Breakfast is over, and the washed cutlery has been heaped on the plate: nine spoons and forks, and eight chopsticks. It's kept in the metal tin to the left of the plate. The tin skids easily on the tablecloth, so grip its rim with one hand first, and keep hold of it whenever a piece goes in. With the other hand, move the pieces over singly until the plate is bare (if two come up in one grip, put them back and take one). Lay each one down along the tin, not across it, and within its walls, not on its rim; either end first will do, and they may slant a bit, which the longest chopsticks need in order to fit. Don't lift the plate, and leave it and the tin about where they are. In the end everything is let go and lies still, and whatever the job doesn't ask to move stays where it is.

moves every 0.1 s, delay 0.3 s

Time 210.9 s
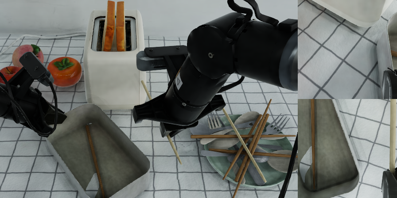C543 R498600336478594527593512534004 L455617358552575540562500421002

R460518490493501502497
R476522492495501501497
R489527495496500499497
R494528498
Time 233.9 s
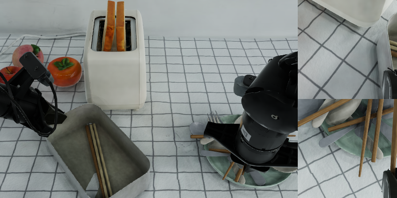C543 R538602324513594532595497468003 L455617358552575540562500421002

R499487509506453501497
R497490506505468501497
R496492504504482502497
R496494501502494502497
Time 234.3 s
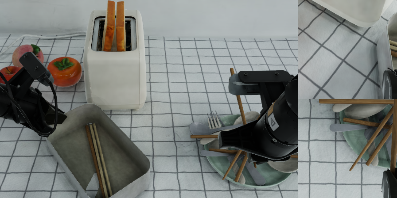C543 R540600326496593537598497518003 L455617358552575540562500421002

R496493501502498502497
R497493501
R497493501
R497493501
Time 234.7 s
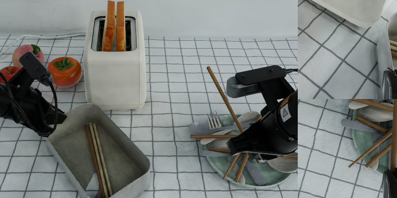C543 R539600327490593536595497532003 L455617358552575540562500421002

R497494501
R497494501
R497495501
R497495501
R497495501
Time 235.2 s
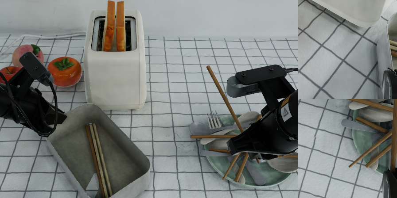C543 R539599327490592537595498532003 L455617358552575540562500421002

R498496501
R498497501
R498497501
R498497501
R498497501
R498497501
R498497501
R499498501
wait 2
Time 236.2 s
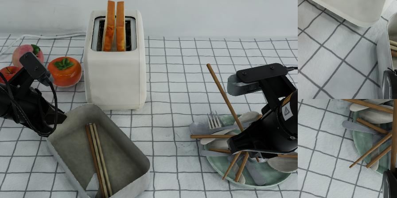C543 R539598327489592538595498532003 L455617358552575540562500421002

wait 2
R487500499500499500497
R474501498498499500497
R452503495496500499497
R438508492494500498497
R429512488492501496497
R426514487492501496497
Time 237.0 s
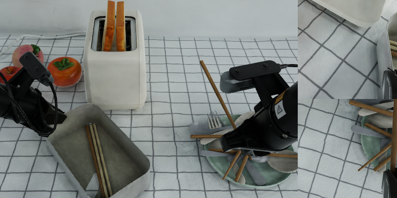C543 R531597327486592538594500533003 L455617358552575540562500421002

R425515487493501495497
R426515487493501495497
R431516487493502495497
R436516488493502495497
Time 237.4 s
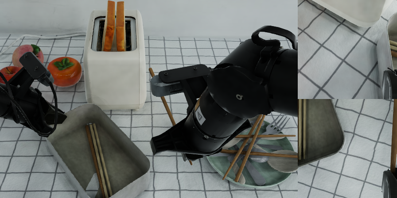C543 R505600324487594532594501534003 L455617358552575540562500421002

R453519490494501495497
R469522491493501495497
R486528493492501495497
R496531495492501495497
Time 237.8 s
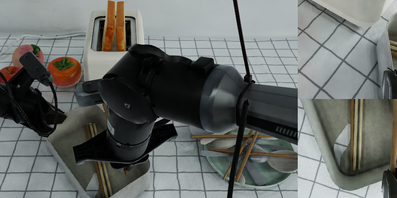C543 R482604322490596527594500535003 L455617358552575540562500421002

R501533496492501495497
R502533497492501495497
R503532498492500495497
R504531499492500495497
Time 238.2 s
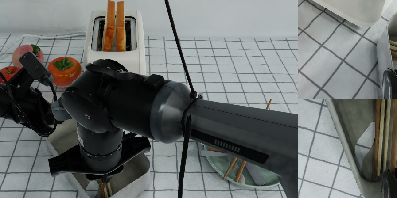C543 R478612320493598520594500534003 L455617358552575540562500421002

R504522498494500496497
R504513498496500497497
R504506498498500497497
R504503498498501497497
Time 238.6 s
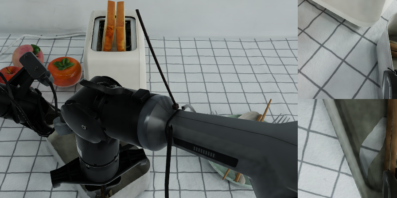C543 R477621320494599513594501534003 L455617358552575540562500421002

R505504498498501497497
R505505498498501497497
R505506498498501497514
R505506498498501497509
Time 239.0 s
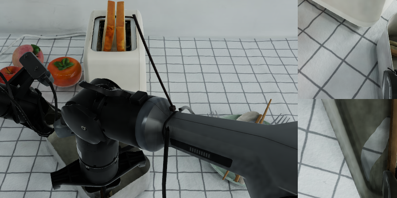C543 R477621320494599513594501534003 L455617358552575540562500421002

R505506498498501497505
R505505498499501497500
R505505498498501497500
R505505498
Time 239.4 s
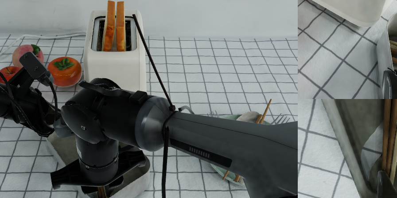C543 R477621320494599513594501534012 L455617358552575540562500421002

R504504498
R504504498
R504504498
R504503499
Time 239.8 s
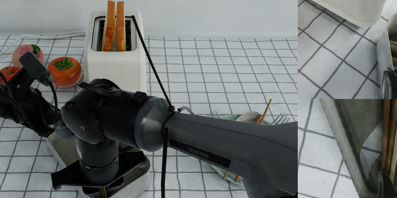C543 R477621320495599512594500534012 L455617358552575540562500421002

R504504498
R504504498
R504504498
R504504499
R504504498
R503503498
R503503498
R503503499
R503503499
R503503499
R502503499
R502503499
R502503499
R502502499
R502502499
R502502499
R502501499
R501501500
R501501500
R502501499
R502501499
hold
R501488500502500502500
R501475500504500504500
R504456501506500508500
R506441503509500511500
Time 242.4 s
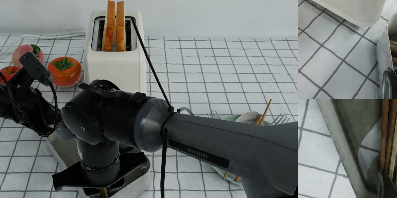C543 R478622320497599511594499534012 L455617358552575540562500421002

R528451512511509512512
R549466520511519511512
R568484527511525510507
R576492531511527509500
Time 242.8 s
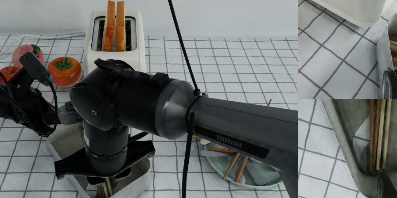C543 R481607319488598518594505533017 L455617358552575541562500421002

R577495531511525509500
R577495531511523508500
R577496531512525509500
R577496531513529510500
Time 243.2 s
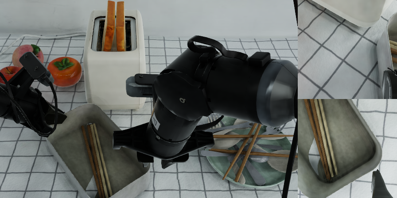C543 R506604327488594531599512504023 L455617358552575541562500421002

R574497529513529510500
R571497528513528509500
R556496523511521507500
R543496518509515506500
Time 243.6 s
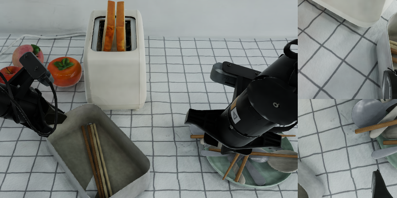C543 R532604336492589544594522474023 L455617358552575541562500421002

R523495511506507503500
R509495506504502502500
R501496503503500501500
R499496502
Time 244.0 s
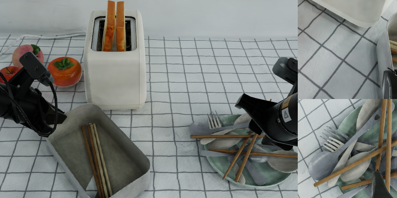C543 R549604342497585553585530456023 L455617358552575541562500421002

R499497502
R499496502
R500496502
R500496502
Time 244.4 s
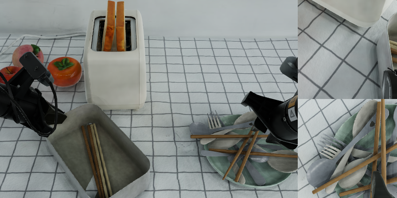C543 R549604342497585553584531456023 L455617358552575541562500421002

R500496502
R499496502
R499496502
R499497501
R499498501
R499498501
R499498501
R499498501
R499498501
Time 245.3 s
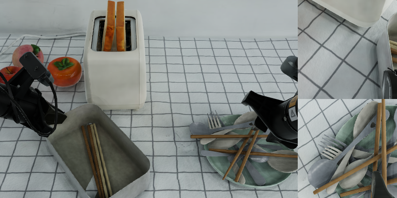C543 R549604343497584554584531456023 L455617358552575541562500421002

R499498501
hold
hold
hold
R499510502
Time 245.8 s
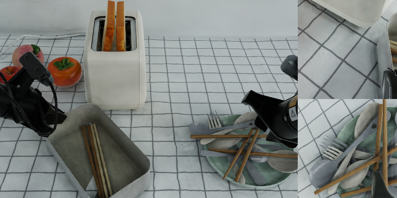C543 R549603343496584555584532457023 L455617358552575541562500421002

R499518503
R499522503
R499524504500500499500
R499522504
R499519504
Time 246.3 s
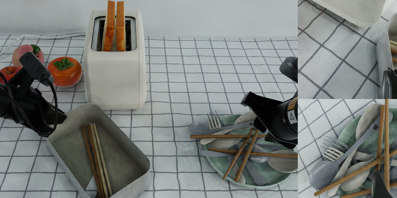C543 R549606344496583556584533458023 L455617358552575541562500421002

R499516503
R499514503
R499513503
R499513503
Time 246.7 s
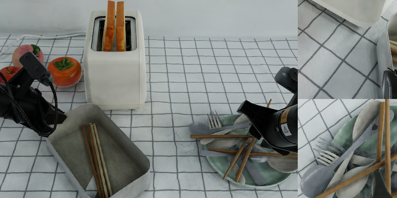C543 R549611345496582557584533458023 L455617358552575541562500421002

R499513503
R499511503
R500508502
R500505501
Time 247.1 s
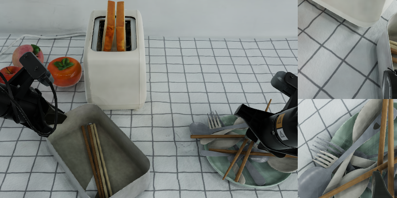C543 R549614346496582557585533458023 L455617358552575541562500421002

R500504501
R500504501
R500504501
R500504501
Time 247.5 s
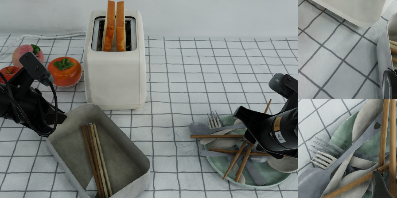C543 R548615346496582557585533458023 L455617358552575541562500421002

R500504501
R500503501
hold
hold
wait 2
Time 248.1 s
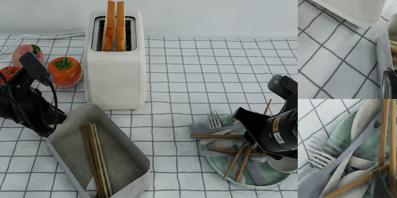C543 R548616347497583556585532458023 L455617358552575541562500421002

hold
R501500499500500500476
R501500499500500500476
R501500499500500500489
R501500499500500500495
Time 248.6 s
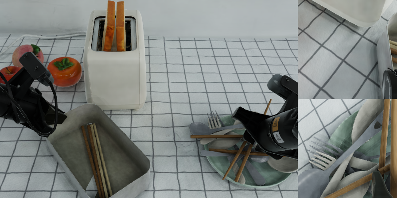C543 R548616347496583556585532458010 L455617358552575541562500421002

R501500499500500500495
R501500500500500500495
R501490500
R501479500
R502463497
R504450495500500500495
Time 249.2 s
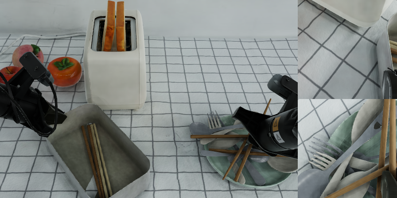C543 R548616347496583556585532459005 L455617358552575541562500421002

R505459492498485493495
R505473491496470486495
R504485489494459480495
R503489488493455479495
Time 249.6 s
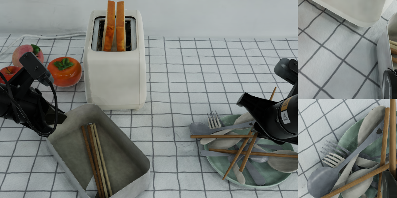C543 R549603346496583556587530461005 L455617358552575541562500421002

R503489487493453479495
R504489487493453479495
R503492490495468486495
R501496494497483493495
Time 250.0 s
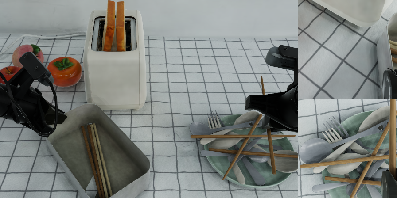C543 R551600343490589545600509505005 L455617358552575541562500421002

R500499497499495499495
hold
hold
hold
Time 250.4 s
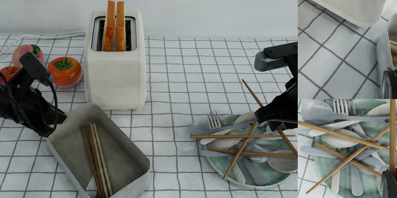C543 R552598341489591539594498533005 L455617358552575541562500421002

hold
R485500499
R471501499499500501495
R447502498498501502495
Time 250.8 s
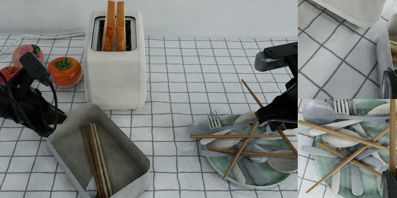C543 R552598341488591539594498533005 L455617358552575541562500421002

R430504498498500503495
R420506496497500503495
R416506496497500503495
R415506496497501502495
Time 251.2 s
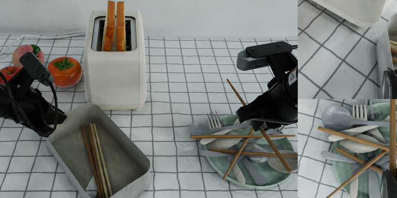C543 R538598341486591538594501533005 L455617358552575541562500421002

R415507496497501502495
R415508495497501502495
R415509495497500501495
R420509495497500501495
